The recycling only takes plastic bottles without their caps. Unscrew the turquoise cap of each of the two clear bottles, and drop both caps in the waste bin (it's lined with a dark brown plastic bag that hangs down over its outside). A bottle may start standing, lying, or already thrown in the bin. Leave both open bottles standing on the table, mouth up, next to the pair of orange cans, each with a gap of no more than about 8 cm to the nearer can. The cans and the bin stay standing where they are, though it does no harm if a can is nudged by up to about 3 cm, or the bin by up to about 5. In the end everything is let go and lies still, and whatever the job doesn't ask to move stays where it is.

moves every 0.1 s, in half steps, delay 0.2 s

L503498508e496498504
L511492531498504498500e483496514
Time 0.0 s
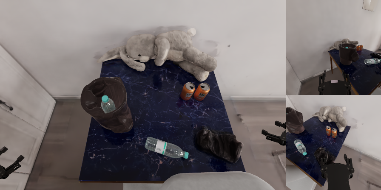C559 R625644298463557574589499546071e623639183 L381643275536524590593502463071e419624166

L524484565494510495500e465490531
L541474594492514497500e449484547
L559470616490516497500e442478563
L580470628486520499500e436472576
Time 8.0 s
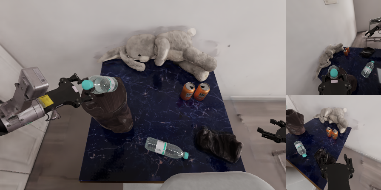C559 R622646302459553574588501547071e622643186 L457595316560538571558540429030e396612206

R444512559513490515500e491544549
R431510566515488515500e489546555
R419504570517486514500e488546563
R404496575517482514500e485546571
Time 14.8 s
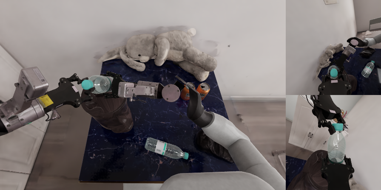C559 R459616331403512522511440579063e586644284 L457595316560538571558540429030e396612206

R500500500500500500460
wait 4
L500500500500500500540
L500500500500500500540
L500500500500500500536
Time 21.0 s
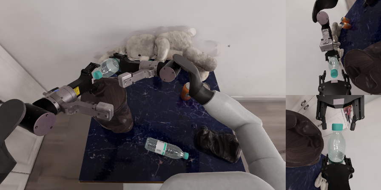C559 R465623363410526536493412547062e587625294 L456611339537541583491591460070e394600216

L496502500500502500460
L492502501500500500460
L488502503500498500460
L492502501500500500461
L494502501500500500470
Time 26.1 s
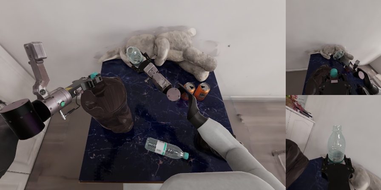C559 R494637386439484578576462552062e586654275 L454610337538541583590461478030e394601213

R659666496461554528490e500548420
R637648479468546521490e501536430
R603616472475534514490e501526446
R562574478485522507490e501514466
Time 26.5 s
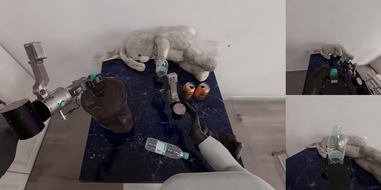C559 R528668390478498598597494522062e586665259 L454610337538541583590461478030e394601213

R523532488494508501490e499506486
R502510496
hold
hold
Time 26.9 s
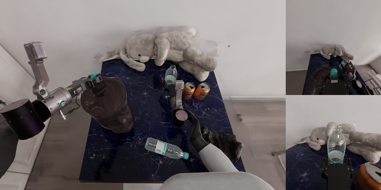C559 R539680387491506599600500509062e586668253 L454610337538541583590461478030e394601213

hold
hold
hold
hold
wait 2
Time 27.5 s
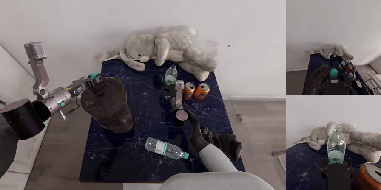C559 R539680386491507599600500509062e586668253 L454610337538541583590461478030e394601213

R500502500 L500500500500500500540
R500506500 L500500500500500500540
R500506500 L500500500500500500536
R500506500 L500500500515514532516
R500506500 L500500500530530563500
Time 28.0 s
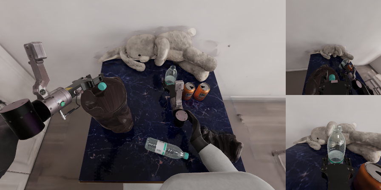C559 R539681386491507599600500509062e586668253 L454610337538541583590461478061e394601213

R500504500 L504502498521526550500
R498504500 L502502498521526548500
R498506500e509496507 L500500500530534565500
R500506500e511496509 L500504498519524550500
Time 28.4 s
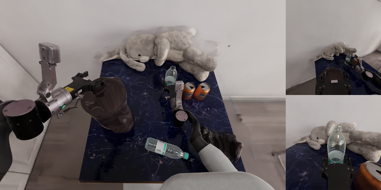C559 R539682386491507599600500509062e586668253 L454610337537540583591501459070e394601213

R502502502 L502504498521524550500
R500502502 L502502498530534565500
L504504496519526548500
R500504500 L500508498519524550500
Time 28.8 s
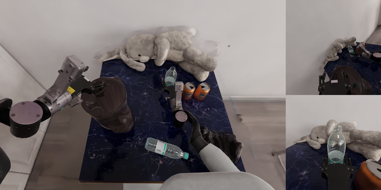C559 R539683386491507599600500509062e587668253 L454609337537540584570548446070e394601213

R500506500 L500504500530532567500
R500506500 L502506496521526548500
R500506500 L500508498523528554500
R500506500 L498510500533536576500
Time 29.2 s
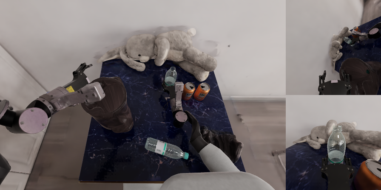C559 R539683386491506599600500509062e587668254 L454609337538540584531580448070e394601213

R500506500 L498510500518522546500
R500506500e507496507 L498510498501504510500
R500506500e507496507 L496506500
R498506500 L498504500
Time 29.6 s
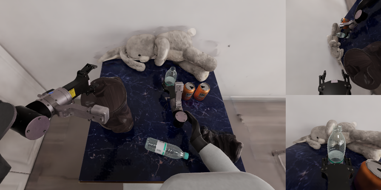C559 R539683386491506599600500509062e587668254 L454610337538540583491591460070e394601212

R500504500 L498504502
R500504500 L498504502
R500504498 L498504500
R500504498 L498504500
R500504498
R500504500
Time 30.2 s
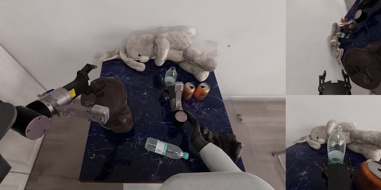C559 R539683386491506599600500509062e588667254 L454610337538541583491591460070e394601212

R500504500
R500504500
R500504498
R500504498500500500514
R500504498500500500510
R500504498498500500508
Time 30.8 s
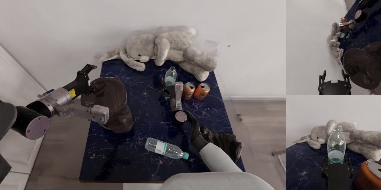C559 R539683387491506599600500509063e588667255 L454610337538541583491591459070e394601212

R500492502
R502488502
R502492502
R502494502
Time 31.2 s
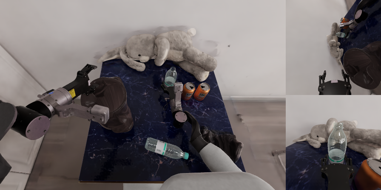C559 R539685386491508599600500509070e588667254 L454610337538541583491591459070e394601212

R501496490
R502496478
R503502468
R503506472
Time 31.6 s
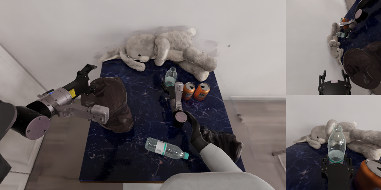C559 R539683385491507599600500509070e589668254 L454610337538541583491591459070e394601212

R501504472
R501500470
R501498468
R501500474
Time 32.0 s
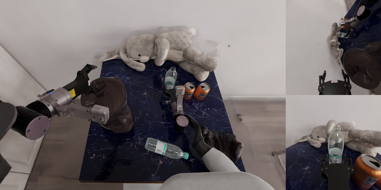C559 R540683380491507599600500509070e591669249 L454610337538541583491591459070e394601212

R498494478
R498488478
R500482476
R500492484
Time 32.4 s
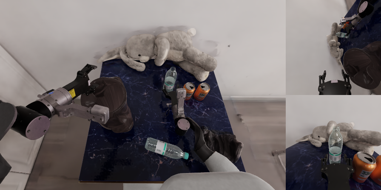C559 R540681375491507599600500509070e593669246 L454610337538541583491591459070e394601212

R499488492
R500478496
R500470496
R502472496
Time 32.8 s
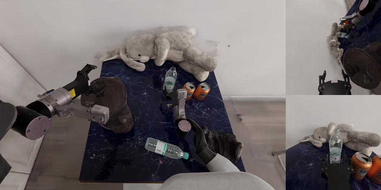C559 R540678373491507599600500509070e595670244 L454610337538541583491591459070e394601212

R500472496
R500480496
R500492498
hold
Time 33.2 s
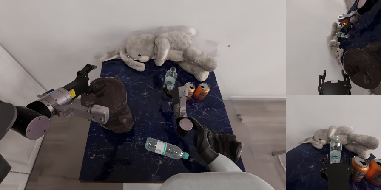C559 R540672372491507599600500509070e596669244 L454610337538541583491591459070e394601212

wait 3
R492480503508496497500e507496507
R461420506530480485500e527484531
R418348500555458467500e554462560
R382312470577442451500e576438582
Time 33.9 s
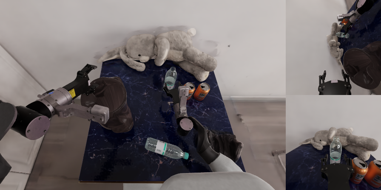C559 R539668372488502599599497512070e598668246 L454610337538541583491591459070e394601212

R365330422587430434500e592412589
R371394379584422418500e601390580
R409478358578422405500e602374562
R469558364566430400500e595370537
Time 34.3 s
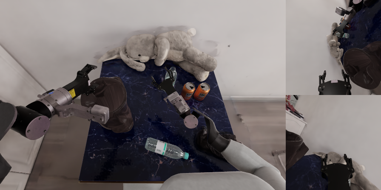C559 R514636361440467573575446538070e613655259 L454610337538541583491591459070e394601212

R533610389552442401500e583376512
R578624421539458411500e569394495
R591604453527472430500e550418487
R567562476514484459500e529452489
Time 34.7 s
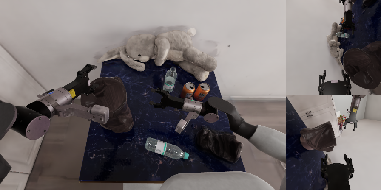C559 R510649334403504523501403524070e631632266 L454610337538541583491591459070e394601212

R529520493506494484500e511480495
R506504499
hold
hold
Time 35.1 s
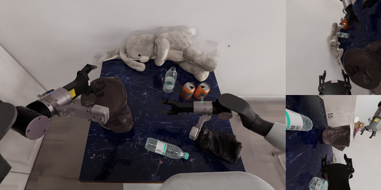C559 R521661329405527515475404514070e637622265 L454610337538541583491591459070e394601212

hold
R487502487502494496500e497498506
R457506448507476487500e486494523
R424510396514452475500e469488547
R414518355526432464500e455476566
R433532339539420452500e442458579
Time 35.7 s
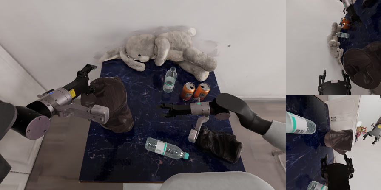C559 R516663322406535505466406507070e635621268 L454610337538541583491591459070e394601212

R473550349552414441500e432440582
R517558385563414436500e426422577
R554556437569418434500e423408565
R578544488573426437500e427404549
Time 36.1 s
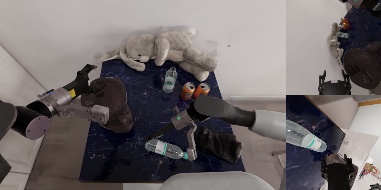C559 R507673291435571474444431454070e623612282 L454610337538541583491591459070e394601212

R578524522568440446500e437410532
R563508534552456459500e450426517
R537500528533472475500e469452509
R515498514513488489500e486480503
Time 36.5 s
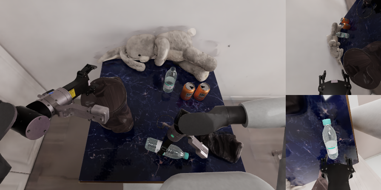C559 R522681289481598495460488409070e611595291 L454610337538541583491591459070e394601212

R504498502
hold
hold
hold
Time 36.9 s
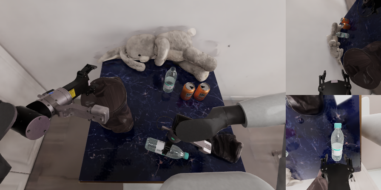C559 R526681292489599504467500406070e607590292 L454610337538541583491591459070e394601212

R498512496
R499524494
R499532490500498500500
R499524490e490492503
R499524488e488486503
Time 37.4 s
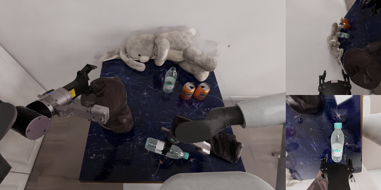C559 R525684292489599505467501405070e606591293 L454610337538541583491591459070e394601212

R500522496500498500500
R501522492
R499522490e490498503
R499518492498498500500e485490505
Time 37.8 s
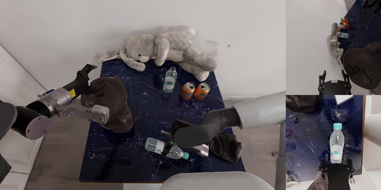C559 R525688291488599505468501405070e604591293 L454610337538541583491591459070e394601212

R502514498
R500514502
R500516498
R500516496
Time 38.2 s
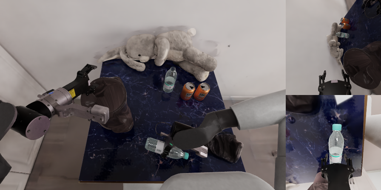C559 R525692290488599504469500405070e603591294 L454610337538541583491591459070e394601212

R500514496e490494503
R498512496e488490503
R500508502
R500508500
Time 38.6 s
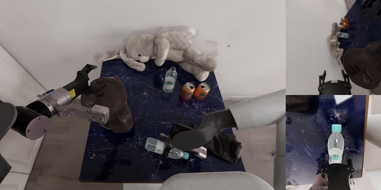C559 R525694289488599503469499405070e602592294 L454610337538541583491591459070e394601212

R500508498
R500508496
R500508498
R498510498
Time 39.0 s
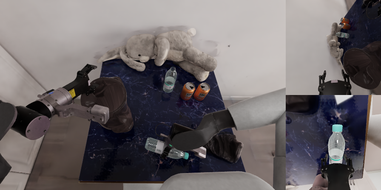C559 R525696290488599504469500405070e601591295 L454610337538541583491591459070e394601212

R498510498
R500508496e492496501
R500508496e492494501
R500506500
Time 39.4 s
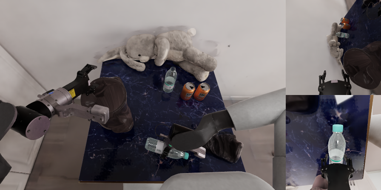C559 R525697290488599504469500405070e600592295 L454610337538541583491591459070e394601212

R500506500
R500508500
R498508498
R498506496
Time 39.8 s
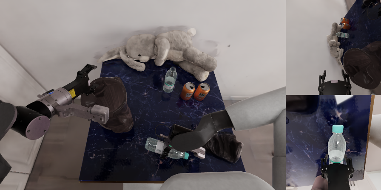C559 R525698290488599504469500405070e599592295 L454610337538541583491591459070e394601212

R498504496
R500504496
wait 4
R500500500500500500460
R500500500500500500460
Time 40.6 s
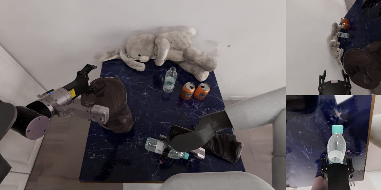C559 R525699289488599504469500405070e599592295 L454610337538541583491591459070e394601212

R500500500500500500460
R500500500500500500460
R500500500500500500460
R500488500
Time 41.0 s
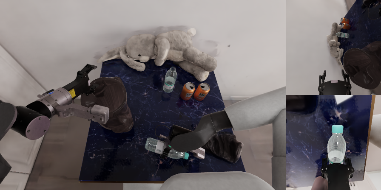C559 R525699289488599504469500405062e599592295 L454610337538541583491591459070e394601212

R500476500
R498466504
R497466506
R497476506
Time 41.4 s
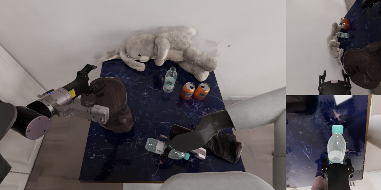C559 R525697289489599503469499405062e600591295 L454610337538541583491591459070e394601212

R499476506
R500470504
R498466504
R498466504
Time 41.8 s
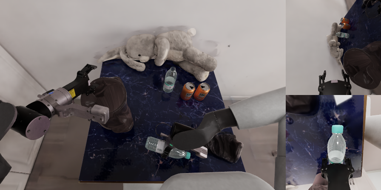C559 R525692289489599503469499405062e601587294 L454610337538541583491591459070e394601212

R498476504e497470494
R497488506e494478495
R502496504
hold
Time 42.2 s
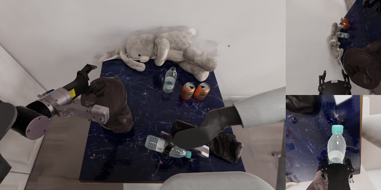C559 R525687289488599503469499405062e601583293 L454610337538541583491591459070e394601212

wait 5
R487488513499510506490e506500499
R455456550494534522490e523500492
R424408603488562541490e544502484
R413362648484578557490e556502477
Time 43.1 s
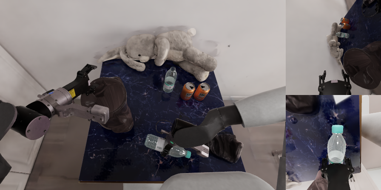C559 R523685291485599502463497407062e603582292 L454610337538541583491591459070e394601212

R427336668484580561490e559504474
R457338655486570557490e549504475
R483386607494546540490e534504481
R497450548498518516490e515502491
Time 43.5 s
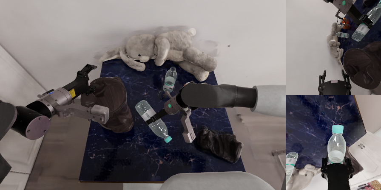C559 R508658318451587507429465439062e612583288 L454610337538541583491591459070e394601212

R499488510
hold
hold
hold
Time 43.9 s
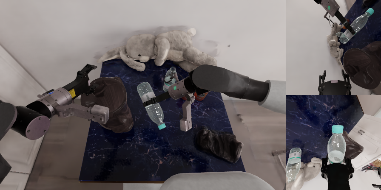C559 R507647328442581513426455450062e615583286 L454610337538541583491591459070e394601212

R485490509498504504490e493504505
R450466535492520517490e478510516
R411436568485538535490e459522528
R391416592473552548490e444534537
R387410603459560552490e432546540
